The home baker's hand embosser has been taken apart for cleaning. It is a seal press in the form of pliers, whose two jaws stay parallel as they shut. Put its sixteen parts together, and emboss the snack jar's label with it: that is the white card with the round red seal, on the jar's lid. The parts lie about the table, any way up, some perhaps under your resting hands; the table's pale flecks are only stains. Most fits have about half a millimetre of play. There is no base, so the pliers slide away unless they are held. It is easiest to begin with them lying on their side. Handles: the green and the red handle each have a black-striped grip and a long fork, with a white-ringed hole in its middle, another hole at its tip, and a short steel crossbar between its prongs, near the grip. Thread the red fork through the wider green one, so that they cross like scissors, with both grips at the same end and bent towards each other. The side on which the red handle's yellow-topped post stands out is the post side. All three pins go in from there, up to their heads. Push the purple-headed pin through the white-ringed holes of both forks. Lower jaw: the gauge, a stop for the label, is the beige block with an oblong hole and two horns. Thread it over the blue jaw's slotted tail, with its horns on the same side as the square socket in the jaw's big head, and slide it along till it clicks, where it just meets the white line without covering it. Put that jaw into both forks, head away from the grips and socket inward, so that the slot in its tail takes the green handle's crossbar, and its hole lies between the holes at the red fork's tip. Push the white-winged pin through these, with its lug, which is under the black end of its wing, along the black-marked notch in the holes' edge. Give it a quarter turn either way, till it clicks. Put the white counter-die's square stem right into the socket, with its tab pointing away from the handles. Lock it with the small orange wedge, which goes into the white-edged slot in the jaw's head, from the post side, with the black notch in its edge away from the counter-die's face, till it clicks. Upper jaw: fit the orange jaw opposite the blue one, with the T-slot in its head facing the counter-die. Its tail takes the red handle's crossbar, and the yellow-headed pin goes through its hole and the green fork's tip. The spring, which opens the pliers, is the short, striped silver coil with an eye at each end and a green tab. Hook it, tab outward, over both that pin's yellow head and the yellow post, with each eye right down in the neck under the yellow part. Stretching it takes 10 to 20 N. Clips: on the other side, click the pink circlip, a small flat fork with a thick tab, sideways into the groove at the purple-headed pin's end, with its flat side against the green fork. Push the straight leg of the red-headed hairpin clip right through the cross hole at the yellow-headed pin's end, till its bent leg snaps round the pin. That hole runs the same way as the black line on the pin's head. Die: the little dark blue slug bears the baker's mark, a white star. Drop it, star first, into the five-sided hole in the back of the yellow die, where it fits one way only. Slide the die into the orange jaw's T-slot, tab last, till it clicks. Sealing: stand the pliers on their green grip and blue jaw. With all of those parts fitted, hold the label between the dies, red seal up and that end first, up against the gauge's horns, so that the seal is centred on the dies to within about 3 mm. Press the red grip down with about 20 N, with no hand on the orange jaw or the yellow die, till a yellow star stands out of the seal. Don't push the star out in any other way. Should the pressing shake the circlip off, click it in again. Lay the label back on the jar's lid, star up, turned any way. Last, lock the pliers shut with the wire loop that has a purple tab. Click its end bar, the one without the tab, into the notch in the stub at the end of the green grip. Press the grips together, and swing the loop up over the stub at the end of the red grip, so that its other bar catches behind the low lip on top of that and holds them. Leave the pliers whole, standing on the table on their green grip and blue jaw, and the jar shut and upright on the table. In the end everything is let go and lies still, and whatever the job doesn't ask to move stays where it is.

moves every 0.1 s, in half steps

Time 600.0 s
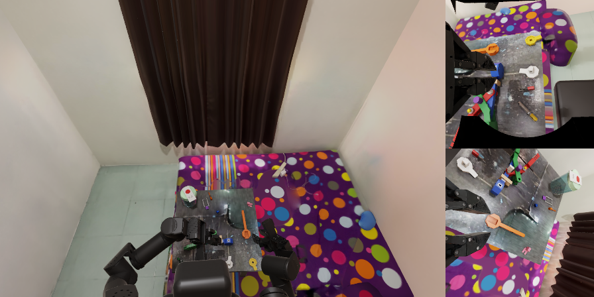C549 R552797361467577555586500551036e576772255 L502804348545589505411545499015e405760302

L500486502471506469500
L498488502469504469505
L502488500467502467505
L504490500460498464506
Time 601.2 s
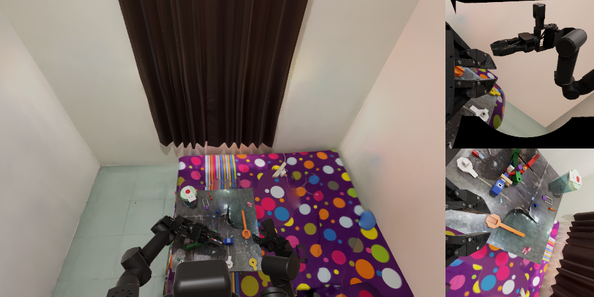C549 R552797361467577555586500551036e576772255 L506795345594512467468565432022e418763305

L510506483448480481505
L508504483450478483506
L510504483451476487500
L508502483449474489500
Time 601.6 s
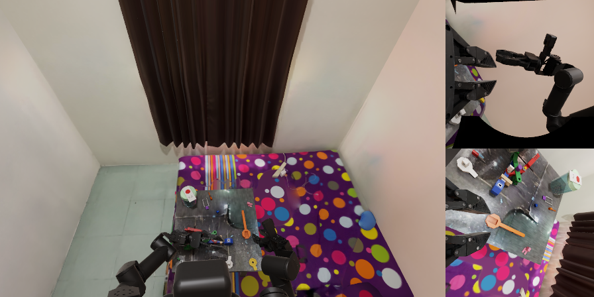C549 R552797361467577555586500551036e576772255 L508795344599492485490537408027e413769293

L508502481449472491500
L508502479451472496500
L508500479452472498500
L508498479452472502500
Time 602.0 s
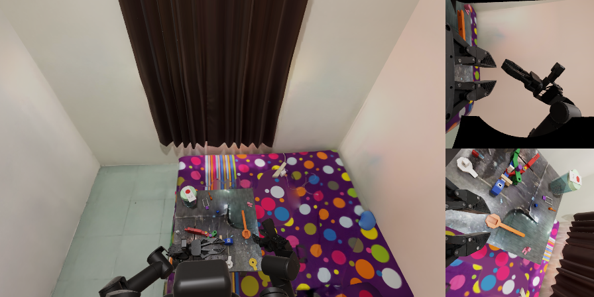C549 R552797361467577555586500551036e576772255 L510796344599489513513502401028e400769278

L510502477452472506500
L510500479453472508506
L512500479453472510506
L512498479455474516505
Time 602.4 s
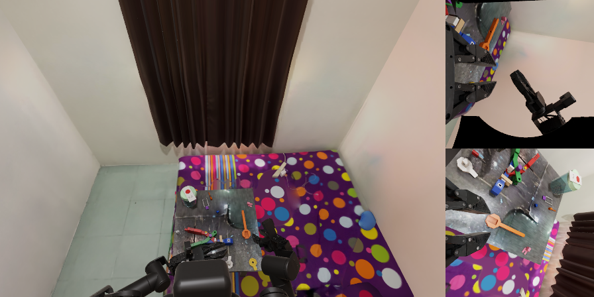C549 R552797361467577555586500551036e576772255 L511799341593507536537470412032e390765268

L510498481455476518500
L511496485458476520500
L511500487458476524500
L511498487460478528500
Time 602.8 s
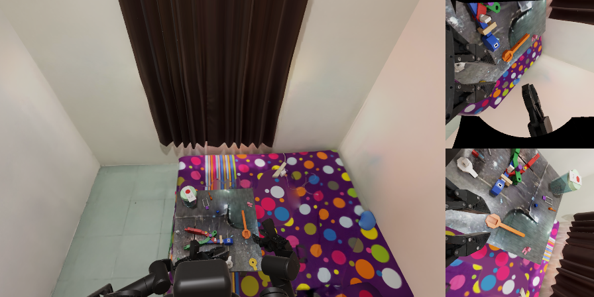C549 R552797361467577555586500551036e576772255 L512802339582534546557453433034e387763267

L513494493463478530500
L514496497465480529500
L514500497465482529500
L512506499467484531500
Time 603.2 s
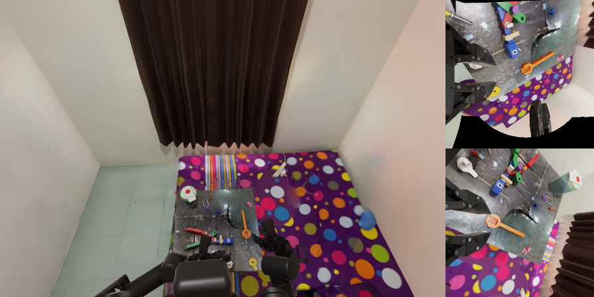C549 R552797361467577555586500551036e576772255 L513804335562566542578454458034e399770274

L512510501467488531500
L512516501467490531500
L512520501469490531500
L514524497469494533500
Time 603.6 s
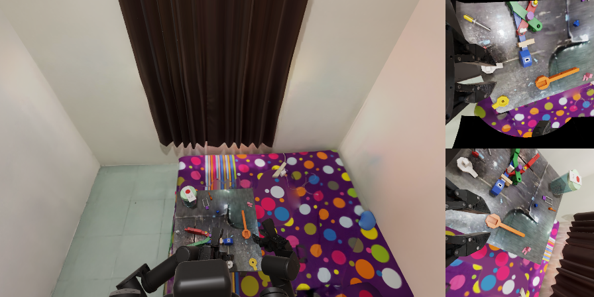C549 R552797361467577555586500551036e576772255 L514808334539588527591467476034e417773286

L512528495469496533500
L508528499473496535500
L495532509478498540500
L499526506477500536500e554406603
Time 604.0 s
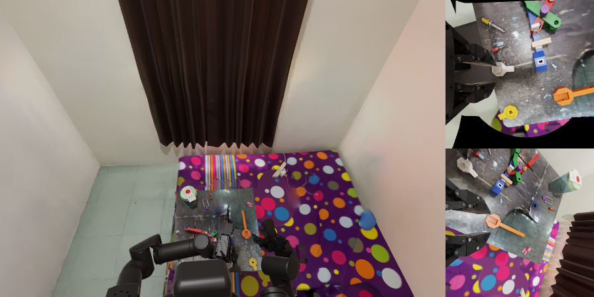C549 R552797361467577555586500551036e576772255 L516815331513599501598487485034e424756314

L499520508481498530500e559422573
L499516510488498521500
L501512506493500513500
L502506500497500506500e515480515
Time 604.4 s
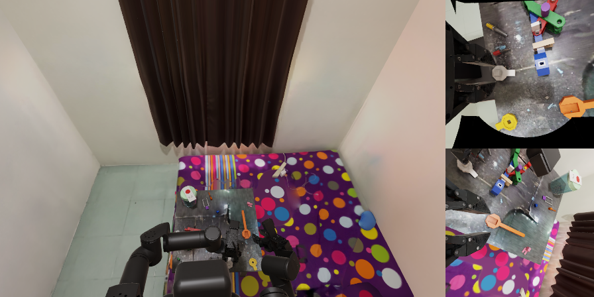C549 R552797361467577555586500551036e576772255 L516818331500600492599499487034e433747322

Le505482512
L500498504
hold
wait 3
L504500500513506485500
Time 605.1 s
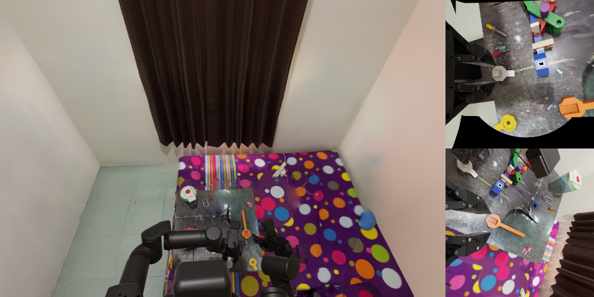C549 R552797361467577555586500551036e576772255 L517818332501600495599498486034e432745323

L504500500525512472500
L495502492529516469500
L497502490529516469500e423492491
L497502490527516469500e424492487
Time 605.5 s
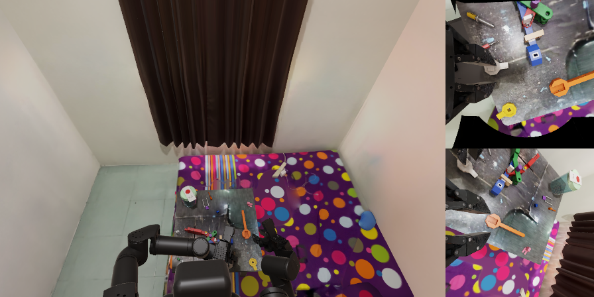C549 R552797361467577555586500551036e576772255 L518818333526595515594479473034e417746321

L493500495529518471500
L493502491527518471500
L495504486527520471500
L495504490529524469500
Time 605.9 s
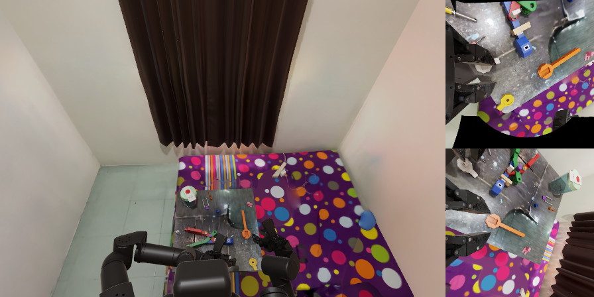C549 R552797361467577555586500551036e576772255 L519816333550581531582467452034e403746315

L495506488529526469500
L491508491529530471500
L493508489529534471500
L489508493532534473500e458504460
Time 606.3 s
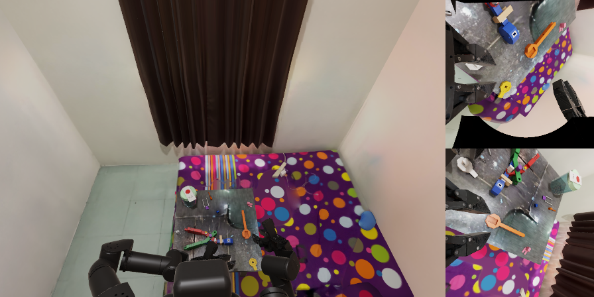C549 R552797361467577555586500551036e576772255 L520815331576557532557465426034e392746308

L489510493532534477500e471508465
L489512495530536479500
L492510497530540481500
L490512501533540485500
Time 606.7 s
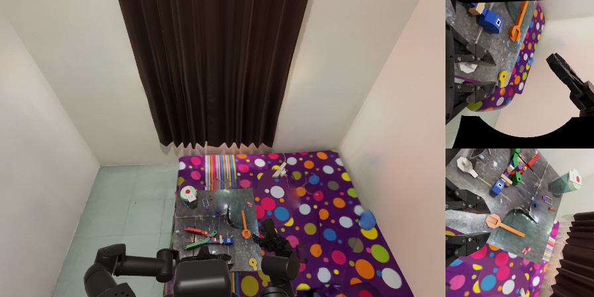C549 R552797361467577555586500551036e576772255 L519815330592536517527478406034e390747304

L492510501533540485500
L496508498533544487500
L496510500535544491500
L496508504536542495500e536516515
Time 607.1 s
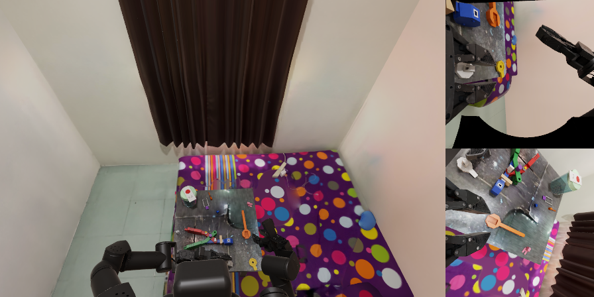C549 R552797361467577555586500551036e576772255 L518816327596526492492502400034e395750307

L497506506536542497500e538514517
L499502508536542499500
L501502506536542501500
L501500508539540504500
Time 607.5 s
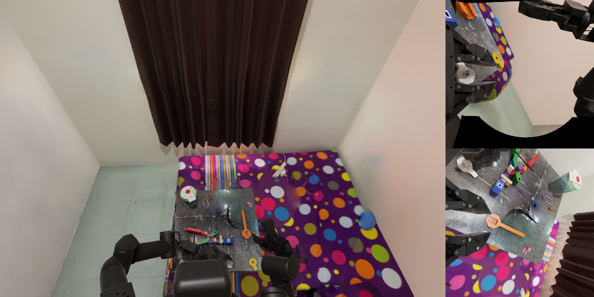C549 R552797361467577555586500551036e576772255 L518817326590531469460527412034e404750312

L499502508541540506500
L498498504541540508500
L499500506541538512500
L500498504543536514500
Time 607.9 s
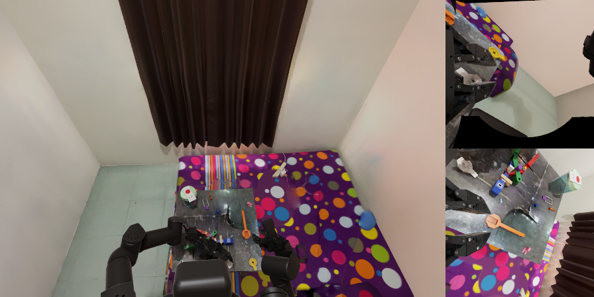C549 R552797361467577555586500551036e576772255 L517818326577546457438544435034e411745319

L502496502544536516500e511462527
L500496500544534518500e502460524
L506492501546528518500
L504492500548526522500
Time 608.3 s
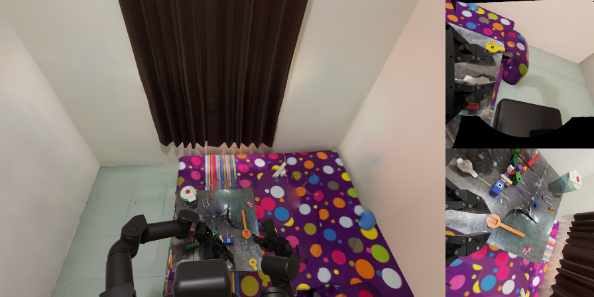C549 R552797361467577555586500551036e576772255 L517819327558571460419549469034e412737325

L500494496548526524500
L500494496548522524500
L501494494546518524500
L503494490525510512500e506494503
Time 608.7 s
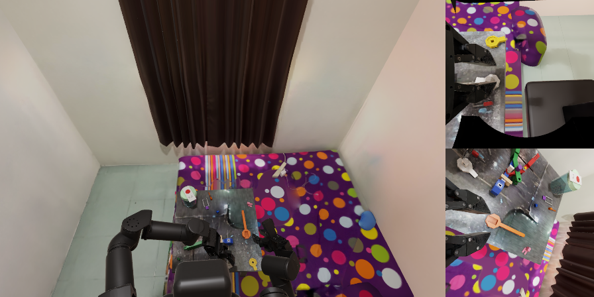C549 R552797361467577555586500551036e576772255 L516819327537591483407538500034e414728329

L505494491506504501500e498506496
hold
hold
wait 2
L498502502517502508500
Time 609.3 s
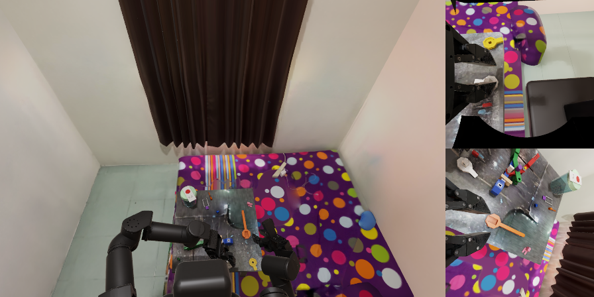C549 R552797361467577555586500551036e576772255 L516819327535593487407536502034e415728329

L498502500536504519500
L503496486540506520500
L503496486540504520500
L499500490540502520500e550522501
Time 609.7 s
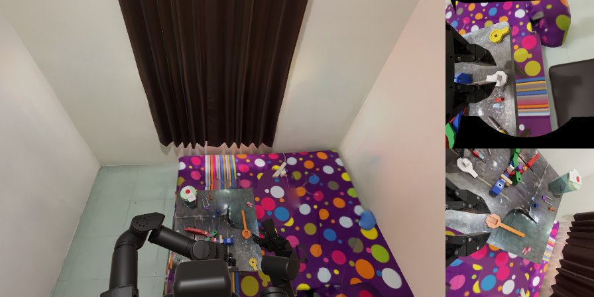C549 R552797361467577555586500551036e576772255 L516818329520597516402518511034e422728331

L501500486538502521500e558534495
L500504482532500517500
L502504482529502513500
L499506490521500512500
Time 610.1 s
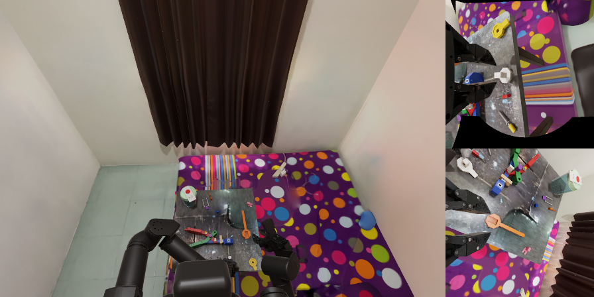C549 R552797361467577555586500551036e576772255 L515818327508591540401503513034e433733330

L501506490511502509500e517534484
L500502498506500503500e497530486
L499504494
hold
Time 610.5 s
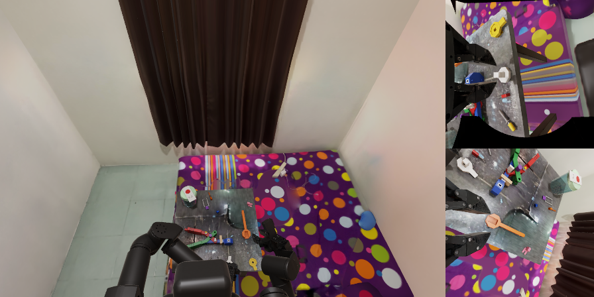C549 R552797361467577555586500551036e576772255 L515818326506590543401500514034e435737328

hold
hold
L501524506
L499546514500496500500
L498548516
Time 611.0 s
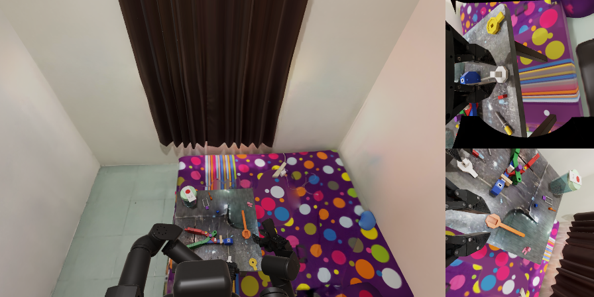C549 R552797361467577555586500551036e576772255 L515824329506590543401500512034e435739327

L501538514e488540479
L501524510e482540478
L498518504
L500508502498500500466
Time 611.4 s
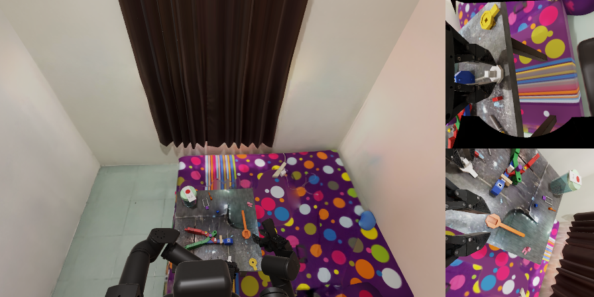C549 R552797361467577555586500551036e576772255 L516828330505590543401500512029e433745324

L500502502500500500466
L500500502500500500477
L500500502500500500487
L500500502500500500488
L500500502500500500488
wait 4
L498472502494498497490
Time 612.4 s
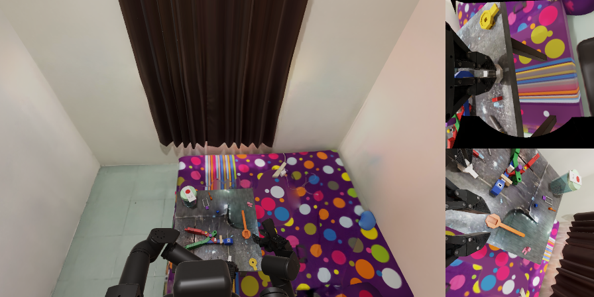C549 R552797361467577555586500551036e576772255 L515828330505591542401500512014e432744324

L496446504487496495490
L495448513481494492490
L493468515475492488490e450496499
L488478521469488487490e441502491
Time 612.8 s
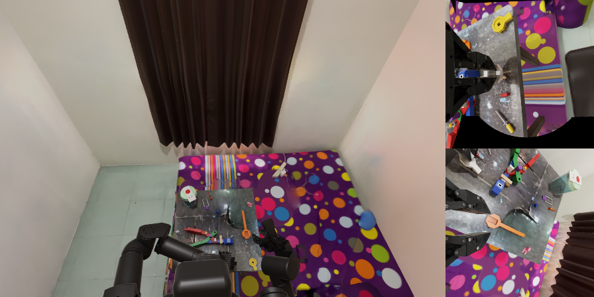C549 R552797361467577555586500551036e576772255 L514821331508595530401506508014e426741326

L488484517462486485490
L486482523462486483490
L484482526462484481490
L482482528458482480490
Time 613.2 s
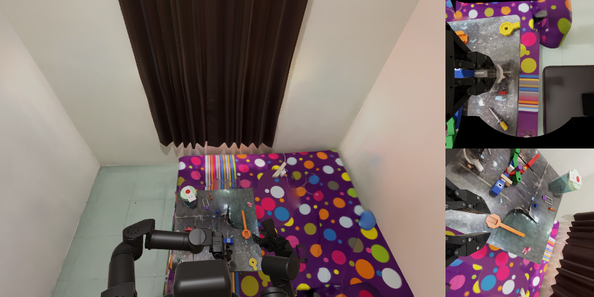C549 R552797361467577555586500551036e576772255 L511817334521598497402520493014e414739324

L483484530456480478490
L481484530456476478490
L479484530456476478490
L479484528456474476490
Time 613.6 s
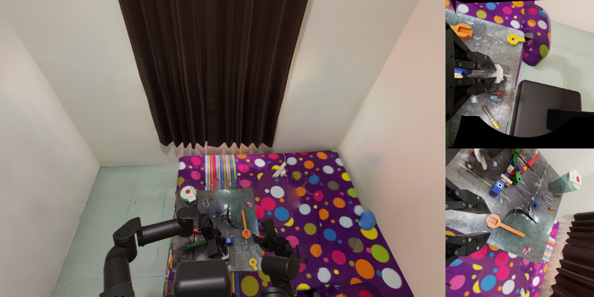C549 R552797361467577555586500551036e576772255 L508813338537589473409530473014e409739322

L479486530456472476490
L478490526456472476490
L478490526456470476490
L478490524458468476490
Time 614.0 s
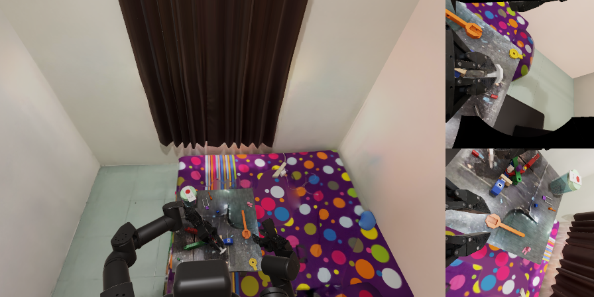C549 R552797361467577555586500551036e576772255 L505809343560567456423532445014e407744319

L478490524460466476490e495542466
L480490522460466476490e492542463
L482490522460464476490
L480490520460462478490
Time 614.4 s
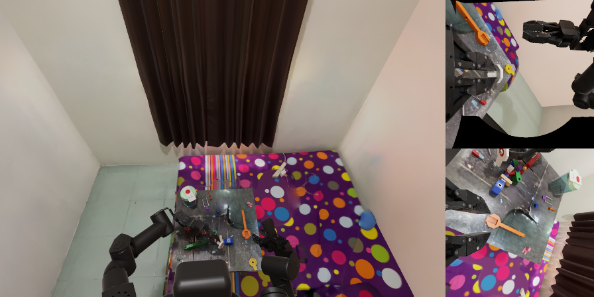C549 R552797361467577555586500551036e576772255 L501804349584537459450522416014e405752311

L478490520460462480490
L480490520462462479490
L482486518464462479490
L481488516464460481490
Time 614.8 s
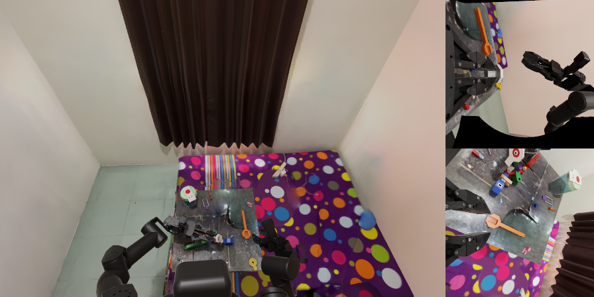C549 R552797361467577555586500551036e576772255 L497802354596516476475505403014e400756303

L481488516464458483490
L481486514464460483490
L481484514464460483490
L483486514466458485490e464508435
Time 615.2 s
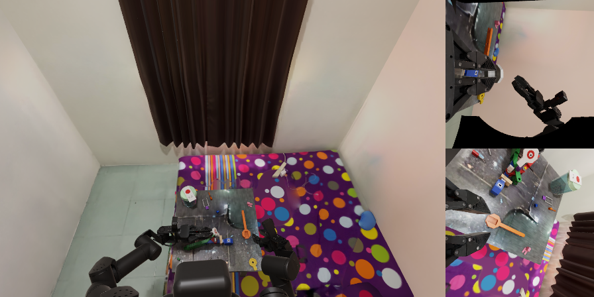C549 R552797361467577555586500551036e576772255 L492798361599501511511477403014e390758291

L483486512466460485490e468506435
L485484511469462487490
L487486511473464488490
L496490500485482493490
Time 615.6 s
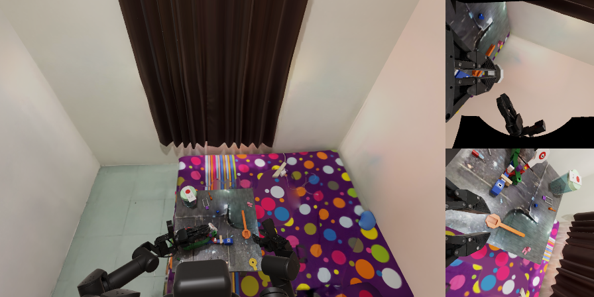C549 R552797361467577555586500551036e576772255 L489796365593497538533456416014e384758280

L501498492
hold
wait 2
L495494507487484495490
L487488515477468492490
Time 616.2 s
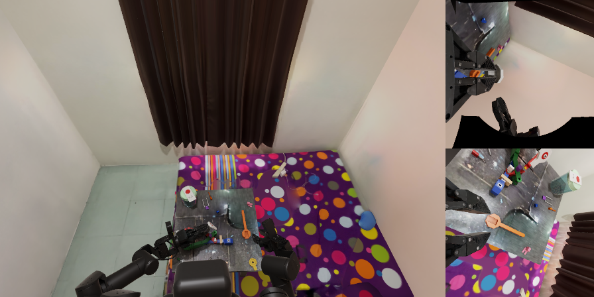C549 R552797361467577555586500551036e576772255 L487795366588498547540450423014e383757278

L489488507477470492490
L491488507479474492490
L495490507486482495490
L498492500492490497490
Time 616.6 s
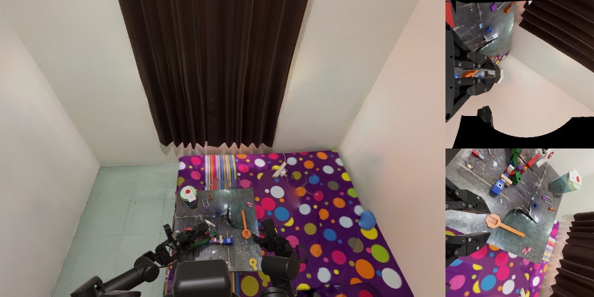C549 R552797361467577555586500551036e576772255 L486793368579502561549439438014e381757274

L498496500496494498490
hold
hold
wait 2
R452494500510488495495
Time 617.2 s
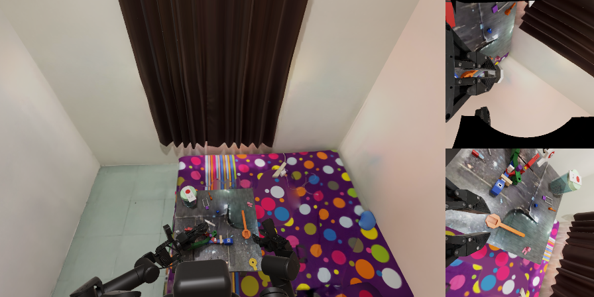C549 R551796361467576556585498552036e575773254 L485793368578503562550438440014e381757273

R404486501519474490495
R375488494521466492491
R379488495521468490493
R379490493519470490491
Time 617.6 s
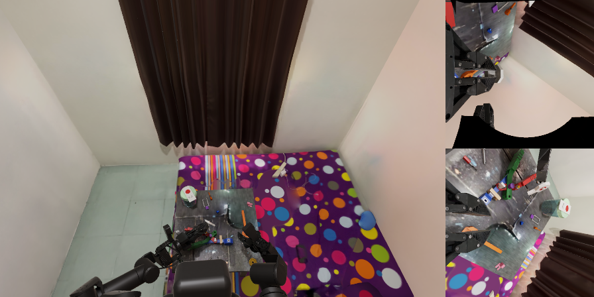C549 R532793362462570560574484566028e572773251 L485793368578503563550438440014e381757273

R377488493521468490494
R377486497521468490500
R379486497521468490500
R404498507515476493500e506502538
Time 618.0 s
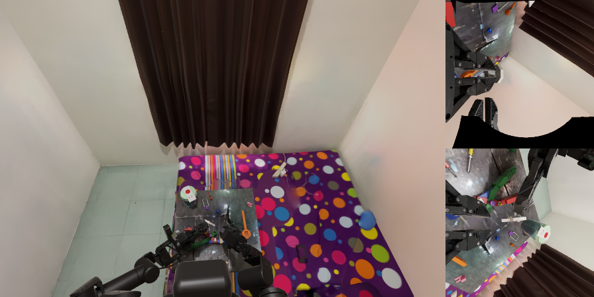C549 R507790362453564561556467576023e572774254 L485793368578503563550438440014e381757273

R433514514508484495500e499504536
R459514516506492497500
R471510511504496500500
R484506503
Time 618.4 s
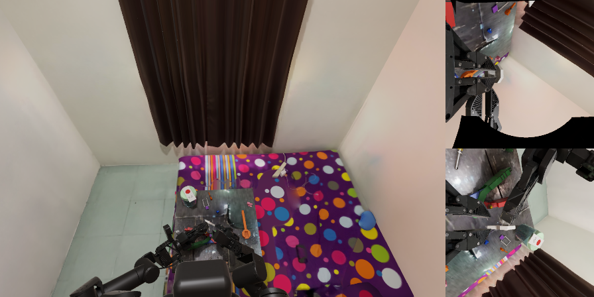C549 R498792365450562561549463579023e571775259 L485793368578503563550438440014e381757273

R494502501
hold
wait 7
R503504506498498500500
R505508512496496500500
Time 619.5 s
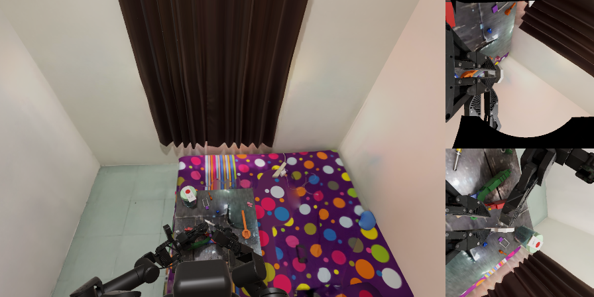C549 R496793365449562559548464580023e570775260 L485793368578503563550438440014e381757273

R498516524
R487524531
R481524528
R482520522
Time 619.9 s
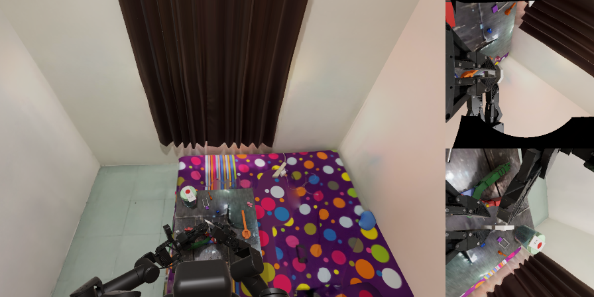C549 R494798370449563559548464580023e568776263 L485793368578503563550438440014e381757273

R488514517
R491508511
R497502506500500500477e507498511
R500500502500500500477e511496509
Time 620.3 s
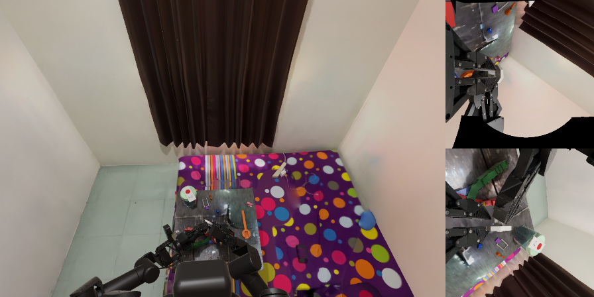C549 R492799372448563558548465580015e567776265 L485793368578503563550438440014e381757273

R504500502502500498485
R500500498500500500493
R500500498500500500493
R500500500500500500493
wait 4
L500500500500500500514
